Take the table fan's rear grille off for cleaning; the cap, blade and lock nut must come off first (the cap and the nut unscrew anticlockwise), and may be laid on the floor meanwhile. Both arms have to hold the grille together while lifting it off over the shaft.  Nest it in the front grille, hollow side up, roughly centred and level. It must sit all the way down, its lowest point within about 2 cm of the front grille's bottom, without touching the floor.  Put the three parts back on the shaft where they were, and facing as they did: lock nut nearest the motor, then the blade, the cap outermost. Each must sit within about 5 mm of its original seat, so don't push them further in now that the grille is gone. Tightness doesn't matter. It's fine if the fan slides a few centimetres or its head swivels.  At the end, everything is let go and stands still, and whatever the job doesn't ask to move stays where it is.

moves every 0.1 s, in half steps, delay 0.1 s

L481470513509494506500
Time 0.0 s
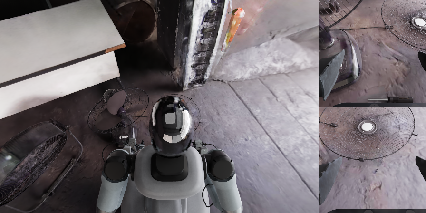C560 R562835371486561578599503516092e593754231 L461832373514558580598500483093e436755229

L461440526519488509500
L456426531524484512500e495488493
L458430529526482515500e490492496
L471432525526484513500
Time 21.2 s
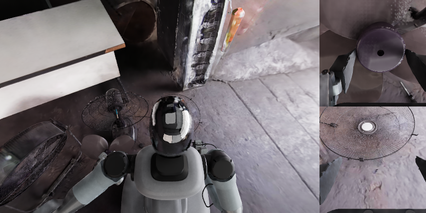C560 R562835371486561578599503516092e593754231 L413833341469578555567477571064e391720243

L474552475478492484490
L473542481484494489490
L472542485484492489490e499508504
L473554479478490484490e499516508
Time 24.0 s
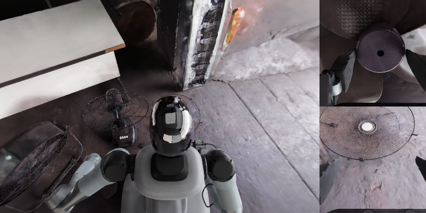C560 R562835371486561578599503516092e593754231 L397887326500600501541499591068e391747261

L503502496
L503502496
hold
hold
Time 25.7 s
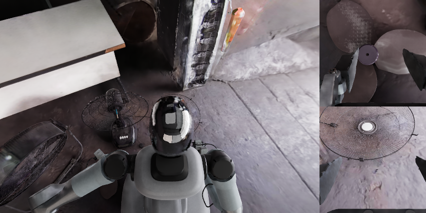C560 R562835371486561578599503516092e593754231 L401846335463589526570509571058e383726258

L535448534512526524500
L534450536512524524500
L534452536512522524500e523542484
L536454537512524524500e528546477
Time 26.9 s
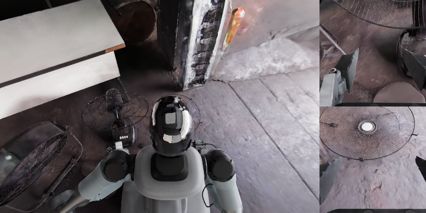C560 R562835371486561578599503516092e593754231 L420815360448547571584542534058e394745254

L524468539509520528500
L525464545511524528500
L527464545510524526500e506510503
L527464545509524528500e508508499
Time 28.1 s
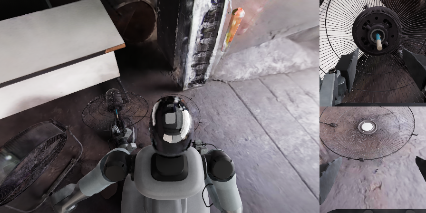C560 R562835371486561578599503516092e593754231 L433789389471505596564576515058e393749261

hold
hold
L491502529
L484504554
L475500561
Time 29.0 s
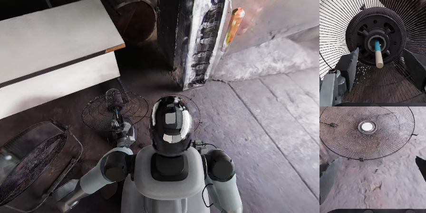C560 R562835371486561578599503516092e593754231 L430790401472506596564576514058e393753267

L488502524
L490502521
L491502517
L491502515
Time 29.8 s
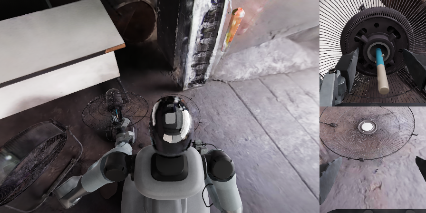C560 R562835371486561578599503516092e593754231 L428790408472506596564576514058e393756270

L495502503500500500460
L496502501500500500460
L498504502498500500460
L498502502498500500460
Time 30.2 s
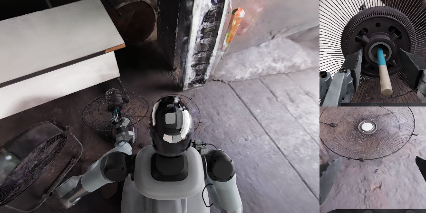C560 R562835371486561578599503516092e593754231 L427790409472505596564576515047e393756271

L498502502500500500460
L498504502
L496504501
L496502501
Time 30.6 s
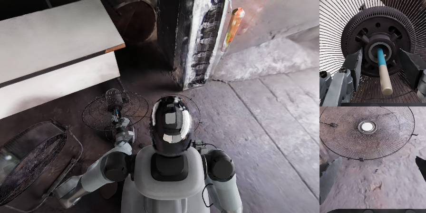C560 R562835371486561578599503516092e593754231 L427790409472505596564576515047e394756270

L498504502
L498504502
L496502501
L496502501
L498504502
L498504502
L496502501511498459490
L496502501522494421490
L496504499526494407490
L496504501526494407490
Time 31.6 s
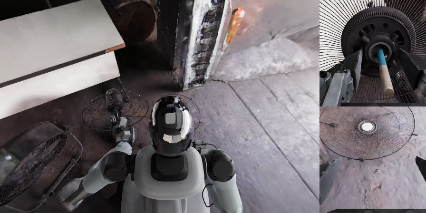C560 R562835371486561578599503516092e593754231 L427790409472505596586545523047e397759267

L496504501526494409490e549528462
L496504499526494407490e551528462
L496504499526492407490
L496504499526492409490
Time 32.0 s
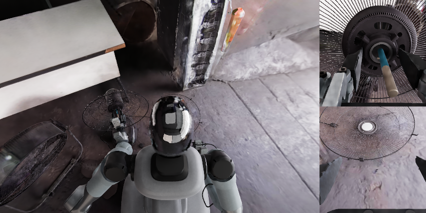C560 R562835371486561578599503516092e593754231 L427789409472505596592474528047e406764260

L499504492515496448490
L501502484504500489490e541508464
L501502482e548510460
L499502482
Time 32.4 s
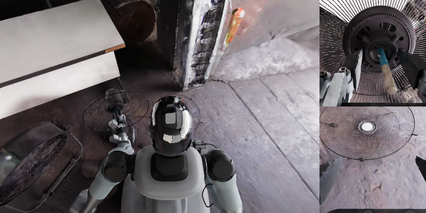C560 R562835371486561578599503516092e593754231 L428789407472505596579445526047e412766255

L499502484
L501502484e528502477
L500502486e535506474
L497500491
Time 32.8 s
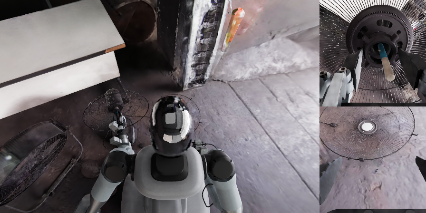C560 R562835371486561578599503516092e593754231 L429790404472505596579445526047e417766250

L496498499
hold
hold
hold
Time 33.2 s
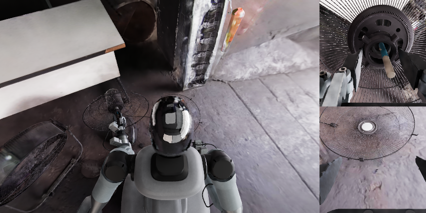C560 R562835371486561578599503516092e593754231 L429790404472506596579445526047e419766249

hold
hold
hold
hold
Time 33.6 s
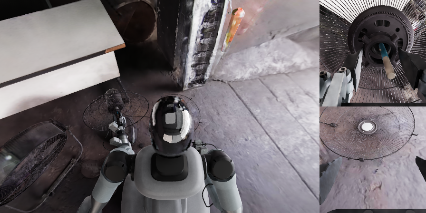C560 R562835371486561578599503516092e593754231 L428790404472505596579445526047e420766248

hold
L509498471
L520496443
L527498428e545466431
L520498453e550480448
L508506453
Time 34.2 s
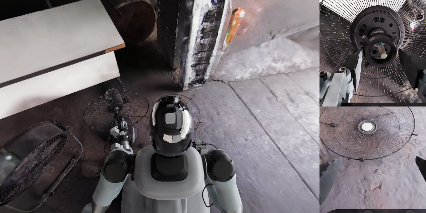C560 R562835371486561578599503516092e593754231 L432789394472505596579445526047e424761239

L506508440
L510516431e543454442
L513538447491498494490e555472455
L507560461485496493490
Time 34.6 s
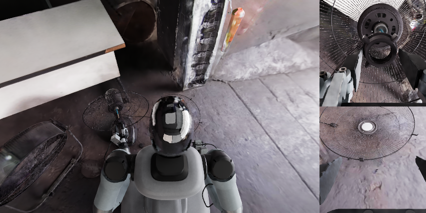C560 R562835371486561578599503516092e593754231 L434792383472506596579445527047e430755231

L507566469483496493490
L516576476475496490490
L523576486472496487490
L521554494480496488490
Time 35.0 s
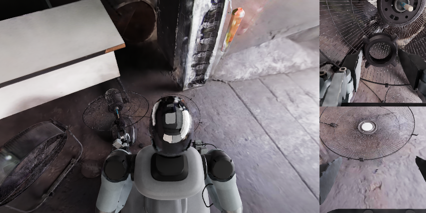C560 R562835371486561578599503516092e593754231 L436806377470522593575445537047e436754228

L525548498480496488490
L529560499474496487490
L526548503480496488490e477524526
L526548504480496488490e470528533
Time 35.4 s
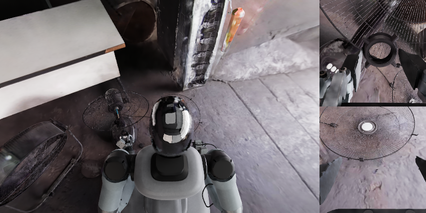C560 R562835371486561578599503516092e593754231 L441818376469540586569447549047e438758230

L531558507476498488490
L530550505480498488490
L528552505479498490490
L532564504474496487490e492542547
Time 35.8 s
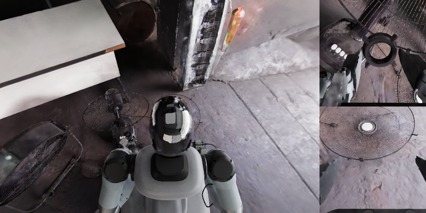C560 R562835371486561578599503516092e593754231 L445829377471555578564450559047e437764236

L527552507478496488490e481538550
L529550511479498490490
L531562507473498489490
L529552507477498490490e499536553
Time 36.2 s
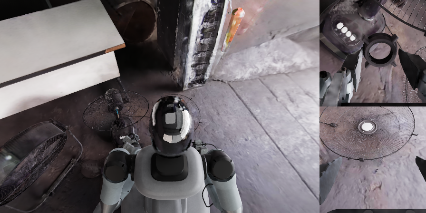C560 R562835371486561578599503516092e593754231 L451840379474570566558456569047e437772246

L527552509479496490490e492536559
L531562507473496489490
L529552507477498490490
L527552509479498490490e500530561
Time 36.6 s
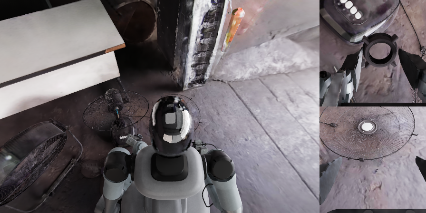C560 R562835371486561578599503516092e593754231 L457851380479582553553465577047e438780257

L527564507473496489490e497530575
L525552510477496492490
L527554509477496490490
L532564506474496487490e507522574
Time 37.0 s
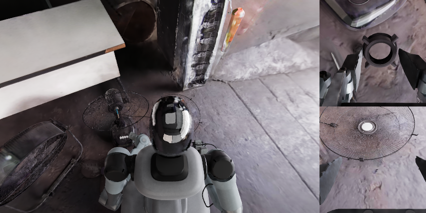C560 R562835371486561578599503516092e593754231 L463862382484591538549474583047e440786270

L521554508477496492490e492516572
L521554508477498494490
L530564505473498489490
L525554506477496490490
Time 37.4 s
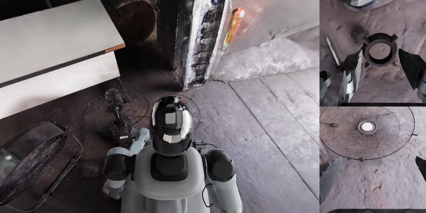C560 R562835371486561578599503516092e593754231 L469873384491597522546485588047e442789284

L519554505479496492490e493504574
L528562505477496492490e489500583
L521564508477498494490
L513542498486498498490
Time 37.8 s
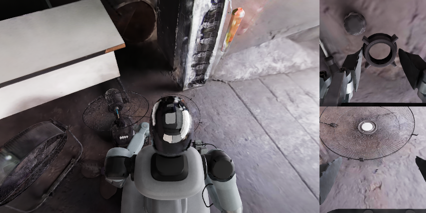C560 R562835371486561578599503516092e593754231 L475884386498600507542495590047e443791298

L513534496494500499490
L514534498e482494533
L518534501496500499490e477492539
L504528503
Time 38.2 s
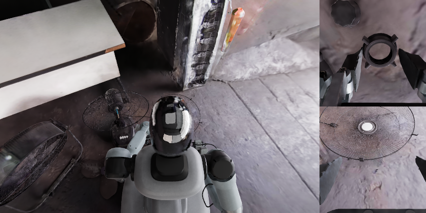C560 R562835371486561578599503516092e593754231 L479891387500600502542498591047e444791305

L506524499
L509520495
L507516497e484494524
L504514499e479492527
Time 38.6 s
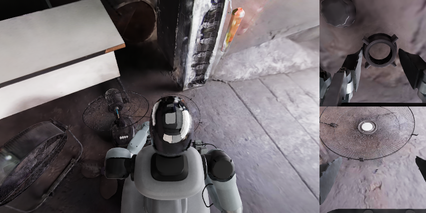C560 R562835371486561578599503516092e593754231 L480895388500600502542499591047e444790309

L498514502
L502514498
L505510497498500500514
L503506496498500500511e485494518
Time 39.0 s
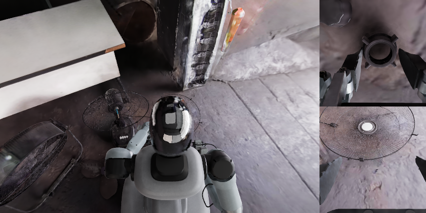C560 R562835371486561578599503516092e593754231 L481897388499600502542499591047e442789312

L501504496498500500510e483494515
L492502499
L496502497
L499502496
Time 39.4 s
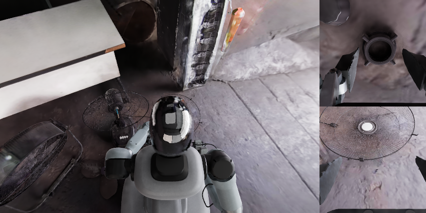C560 R562835371486561578599503516092e593754231 L481898388500600501542499591057e441788314

L499502496
L498502498
hold
hold
hold
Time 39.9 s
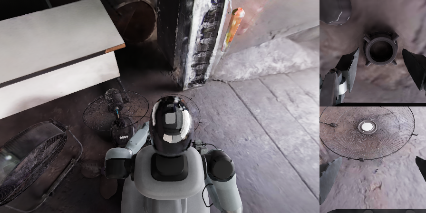C560 R562835371486561578599503516092e593754231 L481898388499600501542500591057e440788314

hold
R491500529500500500460 L500470500
R482498558500500500460 L500440500
R485494548502500500464 L505452505
R486496536504498501483e515524529 L503452507506502501490
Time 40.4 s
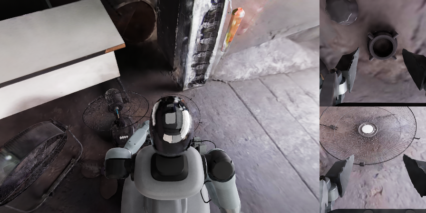C560 R560834379486560578599503516054e593760236 L481891388499600501542500591057e437788313

R484502534504498503495e519524532 L492440497508502503490e454488494
R480498545506496503500 L494424501510504504492e446484495
R487498528 L499448504506504501500
R485498530506494503500 L495450503513508504500
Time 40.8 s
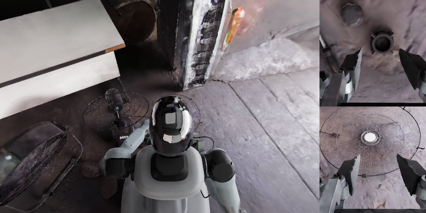C560 R557834385484558580598504517049e594764241 L479881387496600504543498590049e430786311

R477498537510492504500 L474442496518510511500
R478496543511492504500 L477438492518510511500
R471496540511492506500 L479438494520510512500
R468494541513490506500 L469438493524512514500e443474478
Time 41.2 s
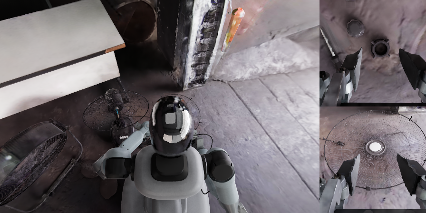C560 R553833392478552583597505523049e595768246 L473870387489598516548491587048e423783307

R471494538513490506500e514518535 L471448489520512512500e444472482
R471494536513492506500e512518535 L469448491520512512500
R464492534513490506500 L461446489522512512500
R465494528511490506500 L466454488518510511500
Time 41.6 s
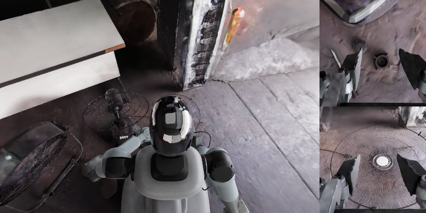C560 R545830401469541586595508531049e596773253 L463858385479592534557483581048e411777302

R467492529511492504500 L464456488518510511500
R460490530513490504500 L457454488520512514500
R461488526511490506500 L458460487518510511500
R462488522511492506500 L462460487518510511500
